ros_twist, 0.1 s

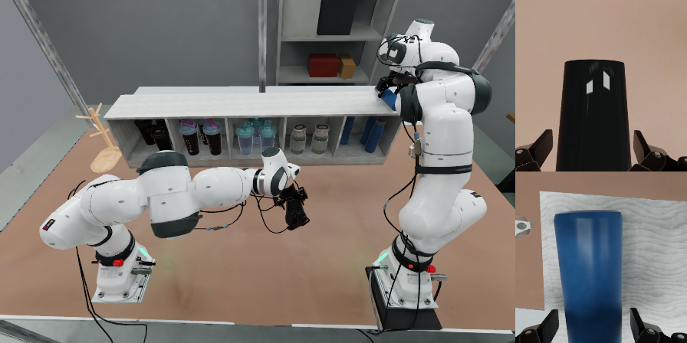R 722 -619 359, 16 2 -99, -14 99 0, 79. L 265 -146 45, 1 -34 -94, 4 -94 34, 88. Camera -441 -3 967, 71 2 -70, 2 -100 -1

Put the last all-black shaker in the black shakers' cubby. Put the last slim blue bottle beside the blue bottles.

right_twist: {linear: {x: 0.000, y: 0.000, z: 0.000}, angular: {x: 0.00, y: 0.00, z: 0.00}}
right_gripper: {position: 0.078}
left_twist: {linear: {x: 0.003, y: 0.002, z: -0.006}, angular: {x: 0.00, y: 0.00, z: 0.00}}
left_gripper: {position: 0.089}
